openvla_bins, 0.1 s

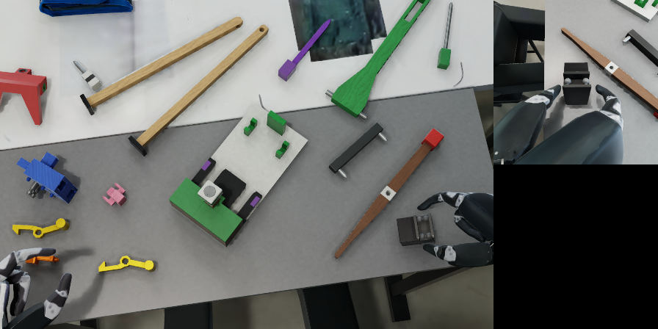R 264 95 993, -67 24 70, -7 -96 27, 50, tips 21 86 175, 22 153 191, 2 93 123, -16 98 125, -34 101 121. L -237 128 856, 83 -52 22, -44 -84 -33, 30, tips 12 90 169, 14 141 181, 20 94 118, 37 92 111, 53 94 119. Camera 1018, 0 -27 -96

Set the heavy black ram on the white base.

128 127 129 128 128 127 159 128 128 128 128 128 128 128 128 128 128 128 128 128 128 128 128 128 128 128 128 128 98 128 128 128 128 128 128 128 128 128 128 128 128 128 128 128
